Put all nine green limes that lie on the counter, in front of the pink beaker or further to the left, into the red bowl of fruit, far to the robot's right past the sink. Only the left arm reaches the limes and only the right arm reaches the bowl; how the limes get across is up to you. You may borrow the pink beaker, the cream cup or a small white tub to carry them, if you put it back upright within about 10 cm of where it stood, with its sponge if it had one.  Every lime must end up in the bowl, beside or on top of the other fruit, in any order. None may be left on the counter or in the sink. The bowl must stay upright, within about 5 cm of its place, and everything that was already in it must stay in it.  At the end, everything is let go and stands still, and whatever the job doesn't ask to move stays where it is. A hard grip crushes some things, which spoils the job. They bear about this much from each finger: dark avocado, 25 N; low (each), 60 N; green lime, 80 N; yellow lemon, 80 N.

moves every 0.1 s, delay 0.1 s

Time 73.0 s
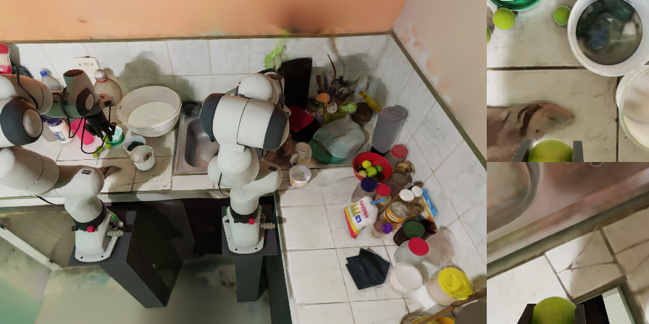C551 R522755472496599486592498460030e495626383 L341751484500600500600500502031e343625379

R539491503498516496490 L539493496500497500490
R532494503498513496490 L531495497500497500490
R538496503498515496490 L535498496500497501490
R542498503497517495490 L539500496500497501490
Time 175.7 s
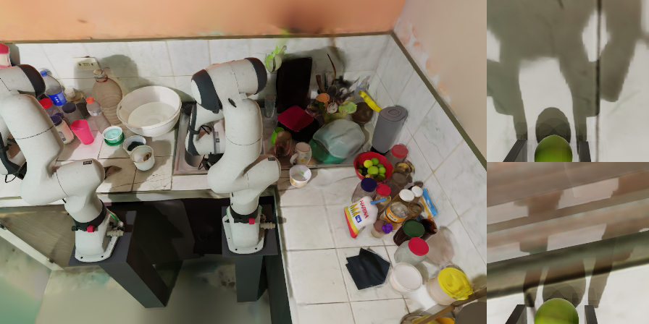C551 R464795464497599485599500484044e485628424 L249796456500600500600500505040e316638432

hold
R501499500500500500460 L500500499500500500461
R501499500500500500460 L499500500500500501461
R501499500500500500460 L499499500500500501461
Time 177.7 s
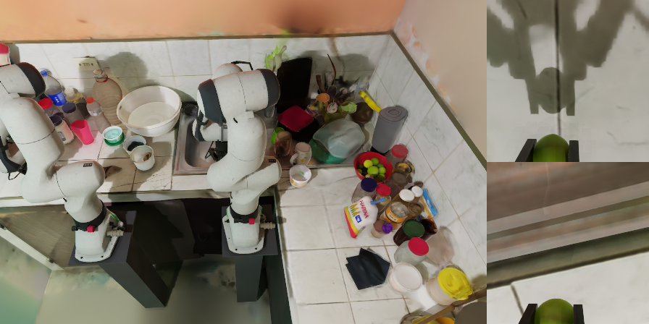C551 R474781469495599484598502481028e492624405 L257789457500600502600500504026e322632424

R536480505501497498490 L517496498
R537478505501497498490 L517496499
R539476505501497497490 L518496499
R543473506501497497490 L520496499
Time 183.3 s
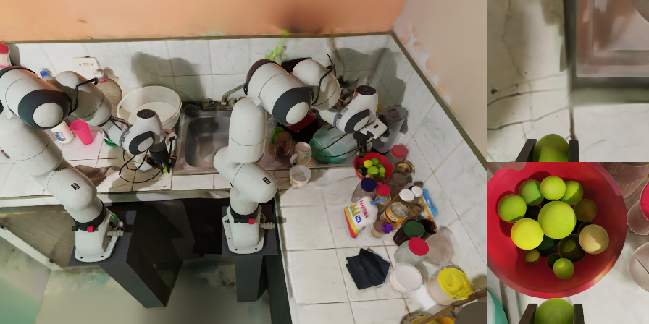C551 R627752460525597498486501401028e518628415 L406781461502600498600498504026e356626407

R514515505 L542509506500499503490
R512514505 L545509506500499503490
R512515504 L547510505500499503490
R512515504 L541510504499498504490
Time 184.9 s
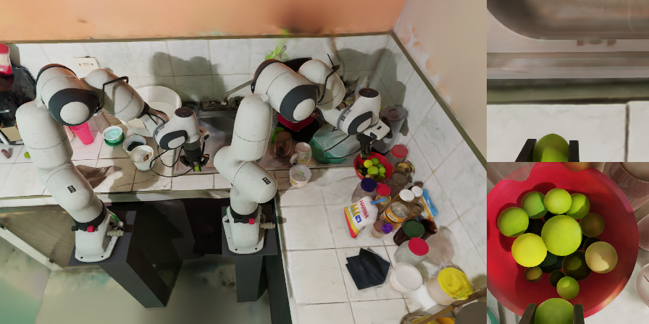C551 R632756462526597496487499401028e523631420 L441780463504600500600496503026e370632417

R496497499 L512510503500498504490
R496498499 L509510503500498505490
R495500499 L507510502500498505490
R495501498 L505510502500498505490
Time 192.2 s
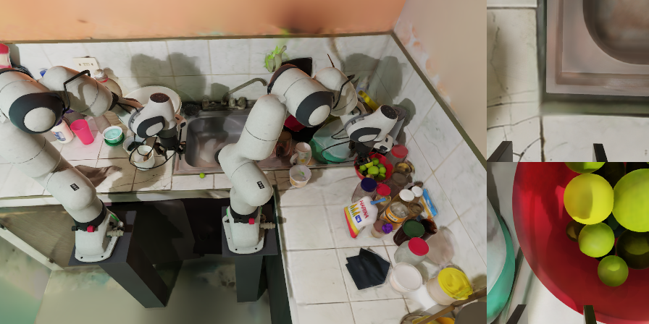C551 R623772467497599513535513407043e535637422 L411765469497600500600503506059e351625400

R460489490492498497500 L471476503499502497500
R454489489491497496500 L470477503499501497500
R451490489491497496500 L470478503499501497500
R446490491491496495500 L466479505499501497500
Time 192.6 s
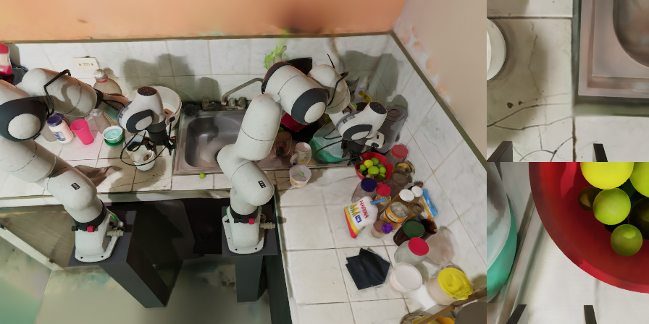C551 R614772468498600507539507408043e530634422 L401758470497600501600503507059e344624392

R443490491491494494500 L462480505500501497500
R448489490492495494500 L466483505
R446489491492494494514 L463486506
R446490491493494494514 L460488507501501498500
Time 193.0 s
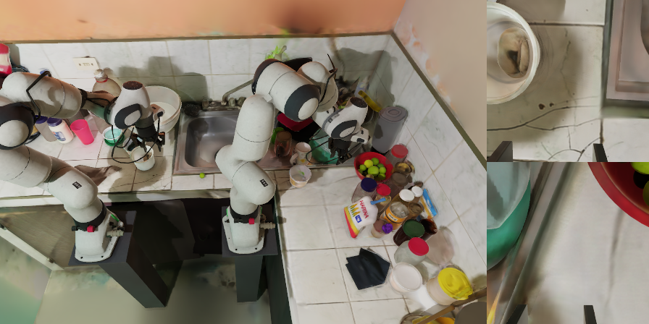C551 R601773469502600499546498411043e523631421 L390754471499600500600501509059e338625385

R451490491494494494513 L462490508
R449490492495493493500 L459493509502502500495
R447490492495492493500 L457495510502502500495
R450490493496493493500 L461496509502502500495
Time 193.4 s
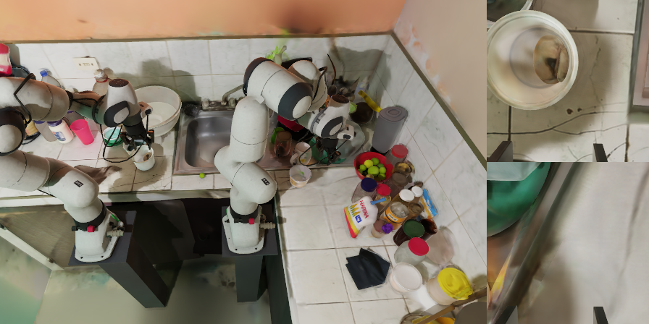C551 R589774470506600494553491416056e517629419 L378753473499600501599501511055e335626380

R448490494497493493500 L458498509
R447491494498492493500 L456500510502501500500
R452491493499492494500 L460501510
R450491493500491494500 L459502511
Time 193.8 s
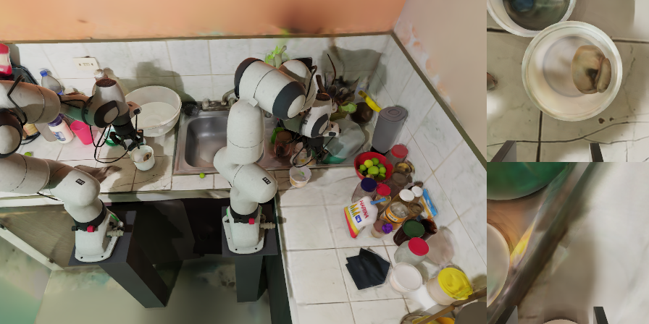C551 R576775472510599492560487421056e511627416 L366754474498600500599502513054e333627376

R449491493500491493500 L457502512503502499500
R454491493500492493500 L461502513504501499500
R451491493500491494500 L459503513504501500500
R450491493500491494500 L457503513504501500500
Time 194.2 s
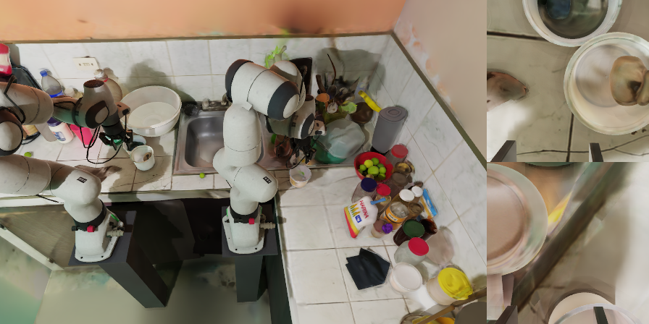C551 R563776473514599493567485428056e506625413 L354756476498600501599501515054e333627375

R455491492500492495500 L461502512504501500500
R454492492500491495500 L458503513503501500500
R453492492500490495500 L455504514503501500500
R457492492500491495500 L458504514503501500500
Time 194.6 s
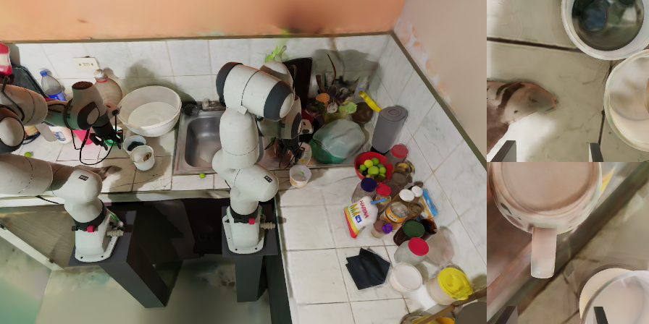C551 R550776474515599493575484435056e501625410 L343757477498600503599501517054e334627375

R455492492499491496500 L455506514503501500500
R454493491499491497500 L453508515
R459493490499492497500 L456508514502501501500
R456493489499493498500 L453510515
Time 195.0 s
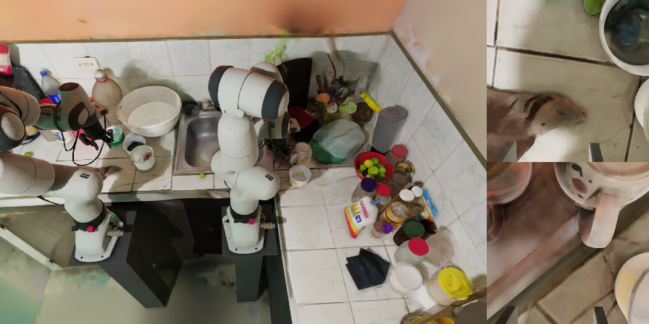C551 R538777476516598494582483445056e497624408 L332758478500600505598499519054e334627375

R453493489498493500500 L449510517501501502500
R457493489498494500500 L452508517501501503500
R456493488497493501500 L448508518501500503500
R455493487497492502500 L445508519501500503500
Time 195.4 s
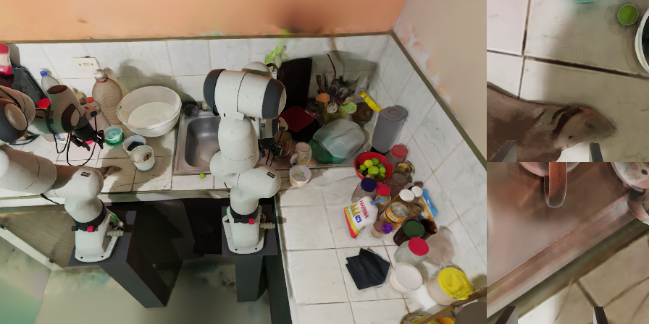C551 R525778477514599493586484452056e495624407 L321761480500600507598499521054e334626379

R460493486497492502500 L448508518501501503500
R459493486497491502500 L445509517500501503500
R457493485497491503500 L443510517500501503500
R461493485497492503500 L447509516500501503500
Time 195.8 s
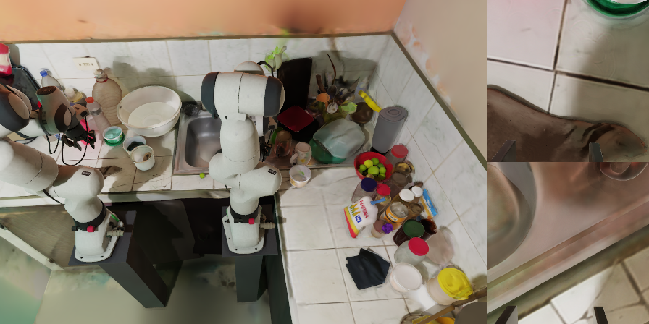C551 R512779477511599491591487460056e494624406 L309762482500600508597498523054e333625385

R460494484497491503500 L445509517500500503500
R458494484497491504500 L444510517
R462494485498492504500 L448509517501500502500
R460495485498492504500 L446510517
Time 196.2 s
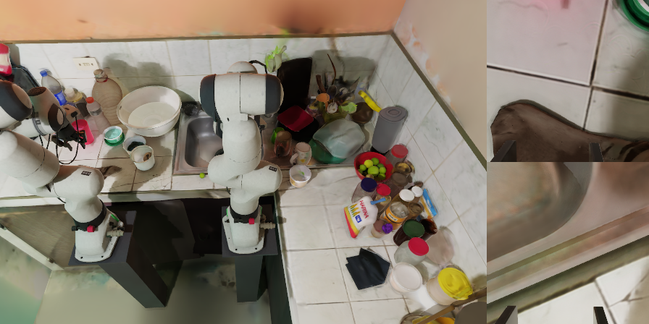C551 R499779477506599489594491468056e493624406 L296764484498600509597499524054e332625392

R459496485497492504500 L444511517501499502500
R463496484497493504500 L448510516
R461497484497494504500 L446510517
R458498485497494504500 L444510517501500503500
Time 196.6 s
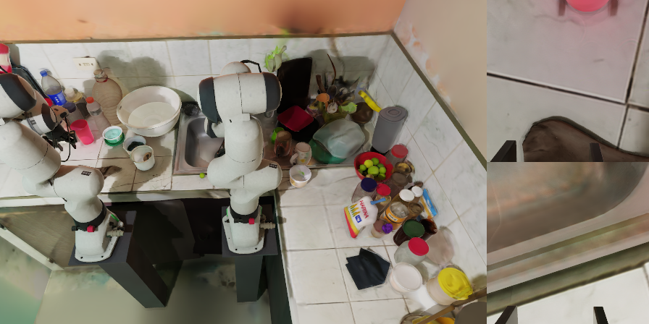C551 R487780475502599488597495475056e492624406 L285767485499599510596498527054e331625400

R462498485497494503500 L448509517
R460499485497494503500 L445510517500500503500
R458500485497495503500 L443511517500500503500
R461501486497496502500 L445510516500500503500
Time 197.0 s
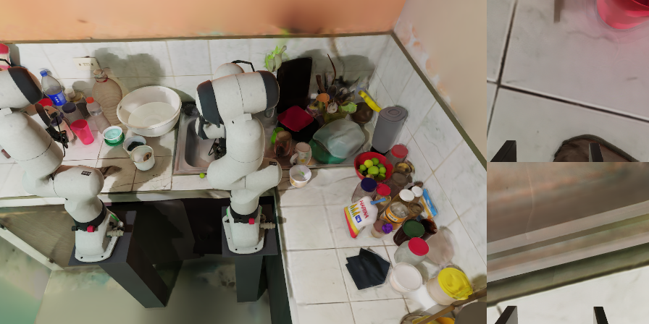C551 R474780473499599487598499481056e491624405 L273768488499599512596497529054e331627410

R459502485497497502500 L442511514499500504500
R457503484497498501500 L441512514499500503500
R462503485 L447511514
R460504484 L446512514
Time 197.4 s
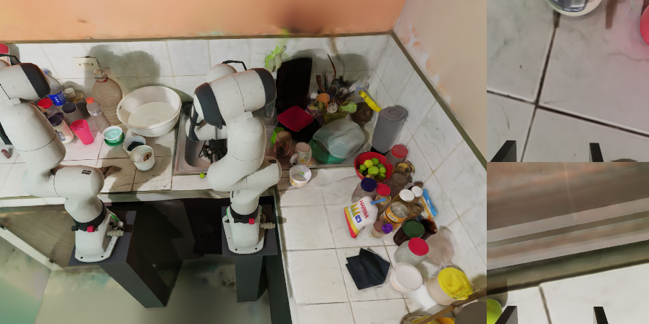C551 R462780470497599486599501486056e489624406 L260770490497599513595499531054e329629420

R458504484498502499500 L445513515500501501500
R462504485499503499500 L450513515
R466504486499503499500 L448514515
R470503487499503499500 L446515515
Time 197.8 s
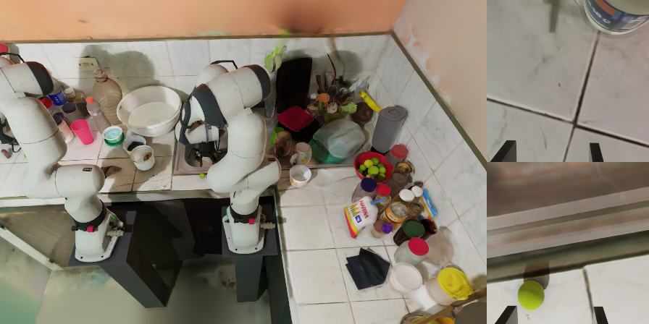C551 R450781466497599485599501486056e487625408 L247772491496599513595499532054e326633429

R477503489499503499500 L451514516
R485502492499503499500 L448516516
R493501494500503499500 L449516516
R498501495500503499500 L451516516
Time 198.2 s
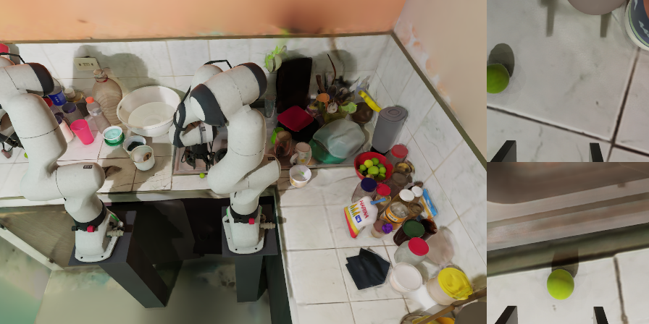C551 R445782465497599485599501486056e485625410 L235773493496599512595500532054e321638435

R499500495500503499500 L456516516
R499500495500503499500 L462515515
R500500495500503499500 L468514515
R500500495 L473513514
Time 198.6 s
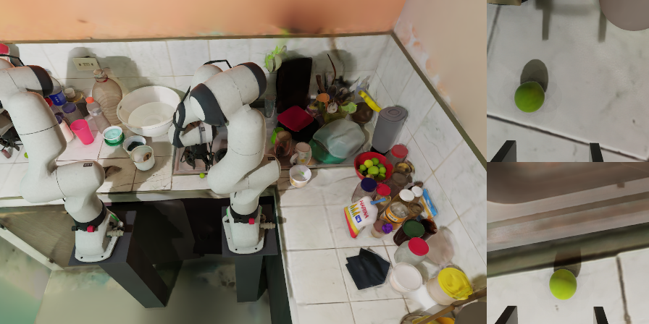C551 R444782465497599485599501485056e485625410 L225775494496599511595500532054e317643440

R501500496 L477512513502503500500
R502500497 L479512512502503500500
R503500498 L481512512502503500500
R504500499 L481511511502503500500
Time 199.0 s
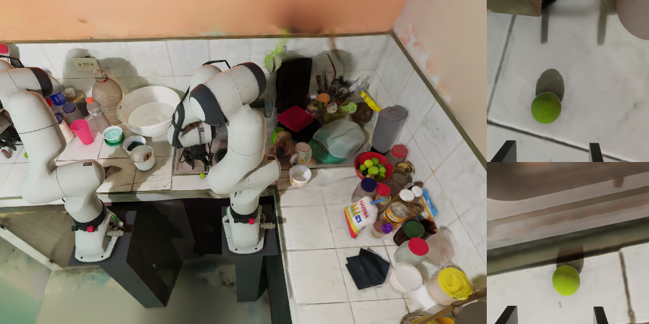C551 R444782464497599484599501484056e485625410 L221776495495599511595501532054e314645441

R503500499 L484511511502503500500
R503499500 L485511511502503499500
R502499501 L486511511502503499500
R502498501 L488511510502503499500
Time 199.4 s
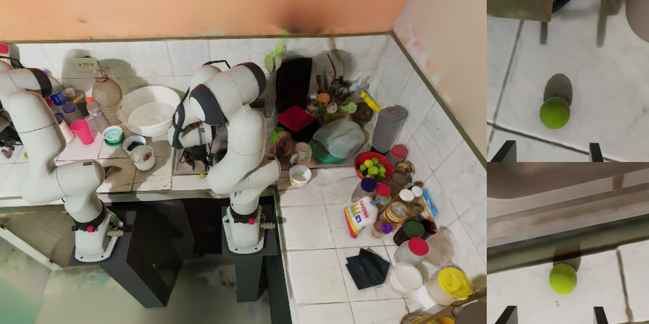C551 R444782463497599484599500483056e485625410 L219776495495599511595501533054e313646442

R501498501 L489510510502503500500
R501498501 L491510510501503500500
L492510510502503500500
L492510510502503500500
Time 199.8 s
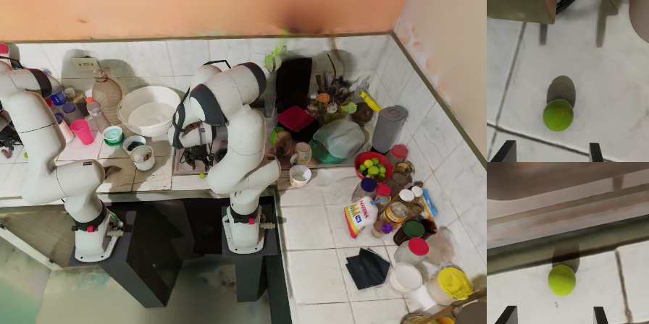C551 R444782464497599484599500483056e485625410 L218776495495599511595501532054e312647443

L492510509502503500500
L492509507
L493507505
L496504503
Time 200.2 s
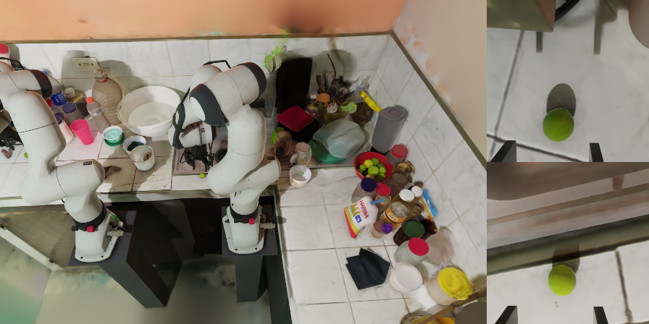C551 R444782464497599484599500483056e485625410 L217778497496599513595500530054e311649444

L499500502
L501498500
L502497499
L502497499
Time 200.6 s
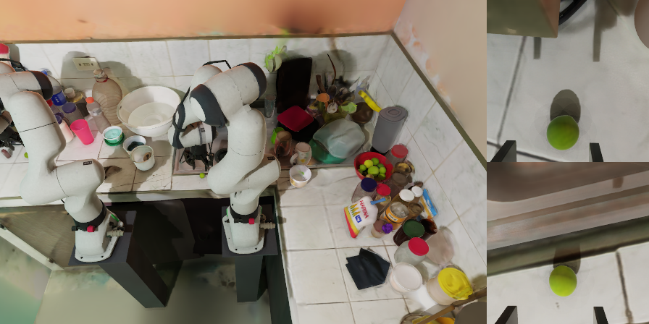C551 R444782464497599485599501483056e485625409 L216779498495599513595501530054e310650445

L502497499
L503497499
L503497499
L503497499
L503497499
L503498499
L502499498
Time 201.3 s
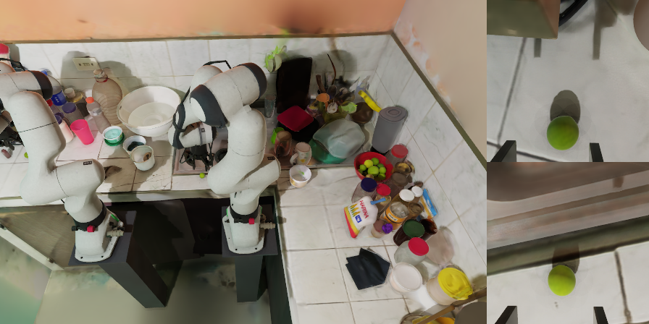C551 R445782464497599485599500483056e486625409 L216779498495599513595500530054e310650445

L502500498
L502501497
L502501498
hold
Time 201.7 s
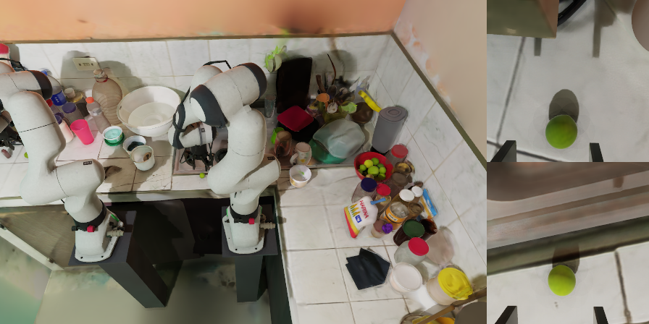C551 R445782464497599485599501484056e486625409 L216779498496599513595500530054e311650445

hold
hold
hold
R501510500 L501508498502500501500
R501519501 L502516495504500502500
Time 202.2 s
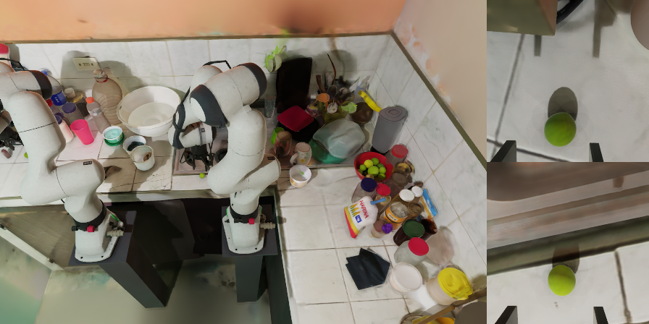C551 R445782464497599485599500484056e485625410 L217779498496599513595500530054e310650444

R501528501 L502524495507500503500
R500537502 L501528495508500503500
R499540502 L499529499508499503500
R497540502 L497529503508499503500
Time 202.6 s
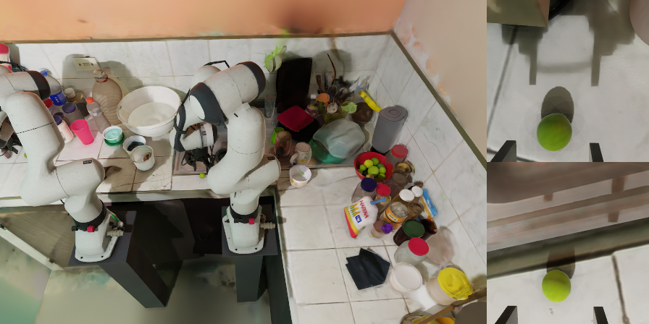C551 R446786463497599486599501483056e484626414 L218786497494598521595499530054e308650443

R497534503 L494528505505499503500
R495527504 L493529506502500502500
R494520505 L492525505
R493515506 L491520506
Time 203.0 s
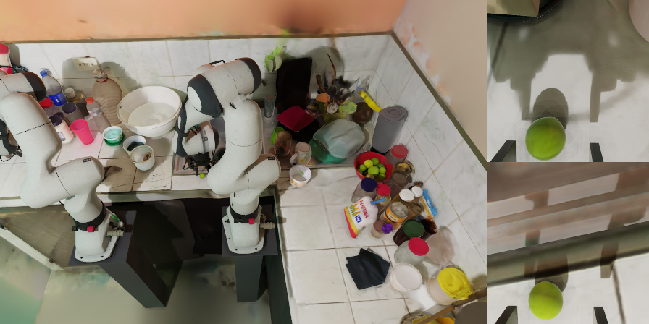C551 R447792462497599485599500483056e482628421 L219792497493596526595499530054e305652443

R492512506 L489514506
R493511506 L488511506
R493511506 L488509505
R494511504 L489509505
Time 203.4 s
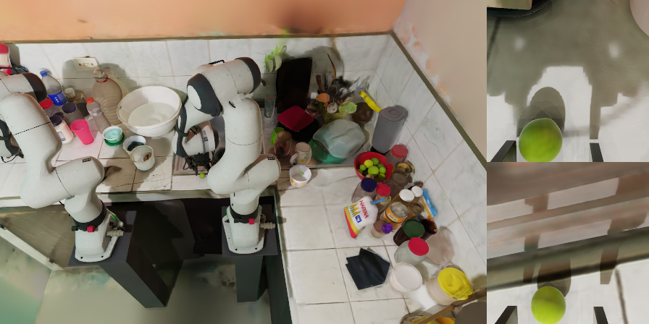C551 R446793464497599486599501485056e482628424 L219793497493596525596499530054e304653444

R497511500498501499484 L489509504
R499509498498502499484 L490509504
R500506497498502499484 L491509504
R501502498 L493507503
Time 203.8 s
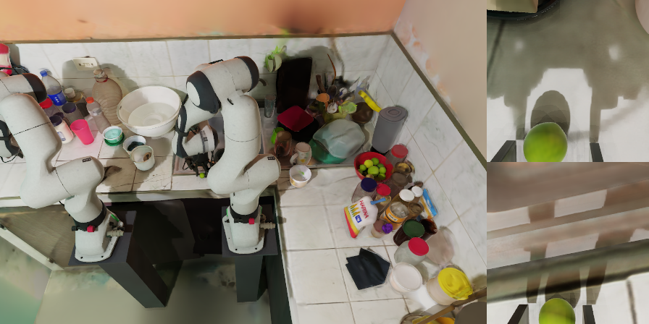C551 R445796464497599485599500484040e481630427 L218794498492596526595500530054e304655445

L496504502
R501497500
R501496499 L500498500
R501497499 L501497500
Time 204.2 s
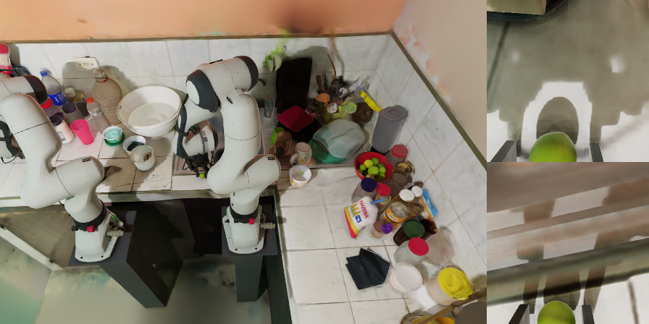C551 R445796464497599484599500483040e481630429 L216796499492596525595500530054e303657446

R501497499 L502497499
R501497499 L502497499
R501497499 L502497499500500500491
R501497499 L502497499500500500491
R501497499 L502497499500500500491
R501497499 L503497499
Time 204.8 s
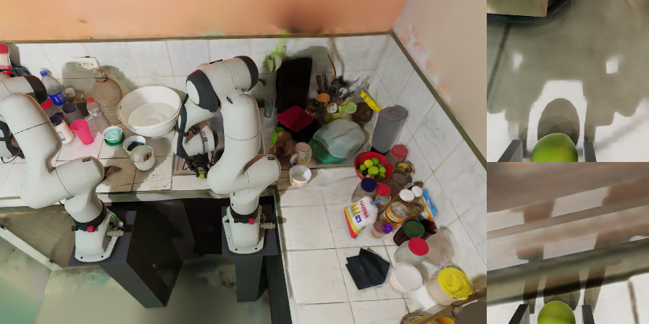C551 R445796464497599484599500483040e481630429 L216796499491596525595501530045e303656446

R501497499 L503497499
R501497499 L503498499
R501497498 L503499498
R502498497 L503500498
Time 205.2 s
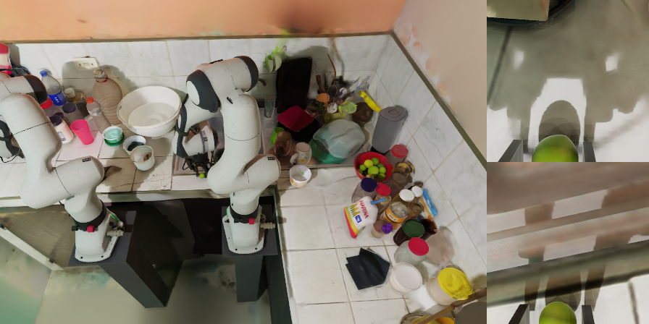C551 R445796465497599485599500483040e481630428 L216795499491596526595501530045e303656445

R502499497 L503500498
R501500497 L502500499
R501500498
hold
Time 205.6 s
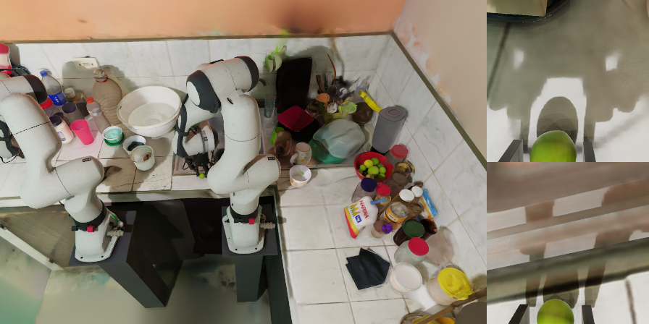C551 R445795464498599484599500483040e481630428 L216795499492596526595500530045e303656445

R499500499500499500460 L501500500500500500460
R499500499500499500460 L500500500500500500460
R499500500500499500461 L500500500500500500460
R499500500500500500474 L500500500500500500469
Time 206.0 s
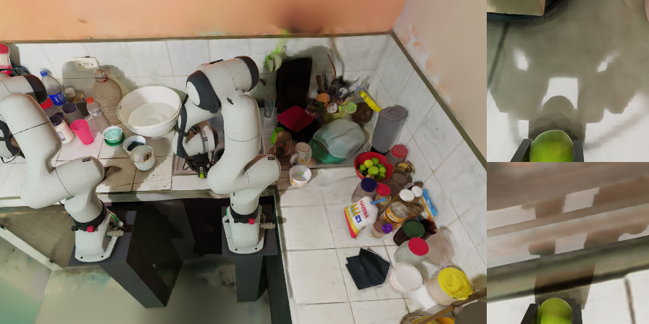C551 R445795464498599484599500484026e481630428 L217795499492596526595500530031e303656445

R500500500500500500474 L500500500500500500469
R500500500500500500474 L500500500500500500469
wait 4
R502489501 L502489497
R505478502 L505478494
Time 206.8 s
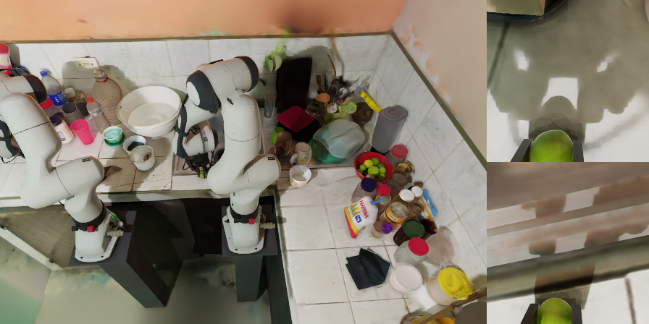C551 R445795464498599484599499484026e482629425 L217795499492596526595500530031e304654444

R521465508 L521464491
R536455514 L537454488
R552451518 L554449486
R561450519 L565448485
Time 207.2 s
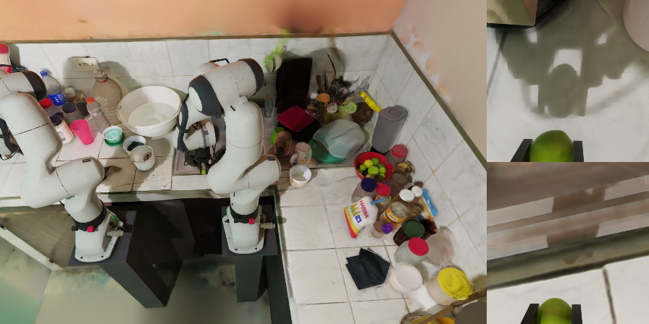C551 R452785466500599483599497483026e486626414 L223784498491596527596500529031e310647439

R565451518502500503490 L570449484
R566453516502499503490 L571450483
R567453514502499503490 L570451483
R567453512501500503490 L569451483498498499490
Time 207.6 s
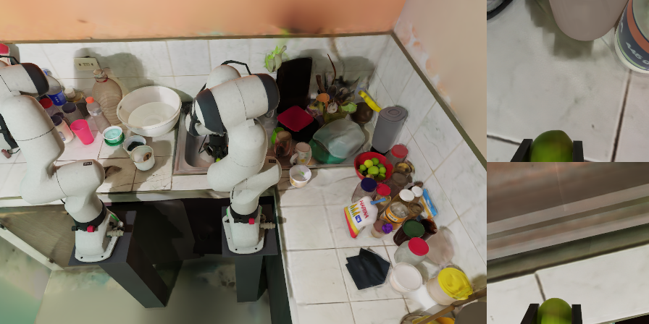C551 R472771471499599483598498481026e492625396 L243770495492596525596501528031e322634426

R560460510501503503490 L562458485498498499490
R552467509501505503490 L555464487498498499490
R546472509501507503490 L549470488498498498490
R531481509501504503490 L531479491498498498490
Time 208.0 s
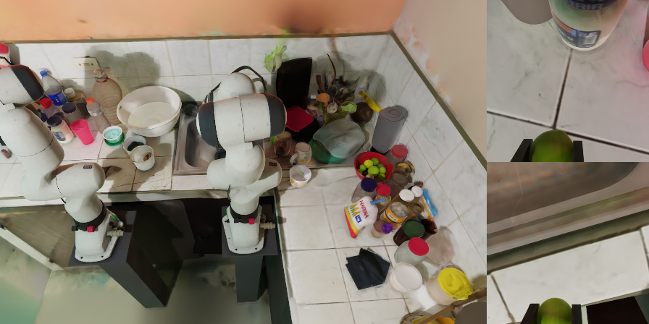C551 R489760471497599483597499474026e493626383 L262760492493597523596501528031e330626408

R532484510501505503490 L530483492498498499490
R535484510500507504490 L532486493497498500490
R543482510500509504490 L539486493495498500490
R548483511500511504490 L543487493495499499490
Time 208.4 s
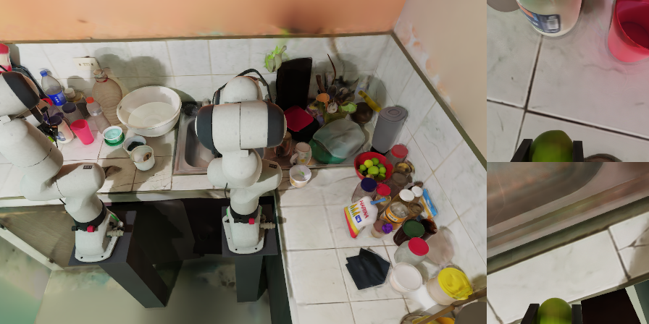C551 R498757471494598483594500465026e493627380 L273756490494598521596500527031e334625398

R551484510500512504490 L542488491495499500490
R551487509499512504490 L540490489495499500490
R537490509499508504490 L525491490496498501490
R538494509499508503490 L524494490496498501490
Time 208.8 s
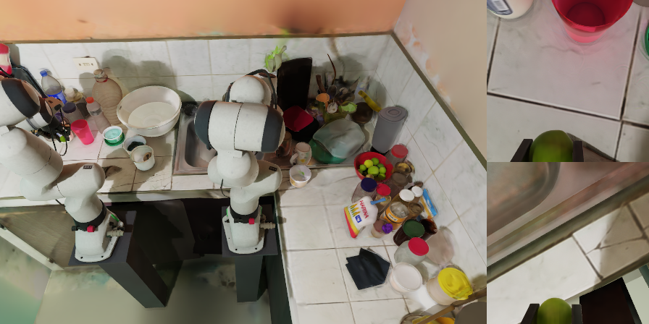C551 R512753471490598484587501451026e492627380 L289755489497598517597499524031e337624391

R542498508498510503490 L526497490495498501490
R549500508497513503490 L533500490494498501490
R540502508497510502490 L523499493495498502490
R543504508496511501490 L525499494495498502490
